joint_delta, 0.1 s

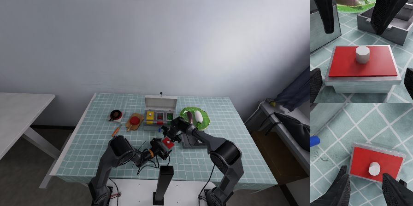R joints 36 104 -76 1 55 74, 307 -62 105, 13 12 -98, -60 -78 -17, 39. L joints -49 117 -33 2 -58 -1, 282 -43 45, 59 -72 -37, -77 -63 0, 99. Camera -110 38 865, 70 0 -71, 2 -100 2

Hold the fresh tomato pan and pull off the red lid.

R483515473523549556499 L501521475500505499501
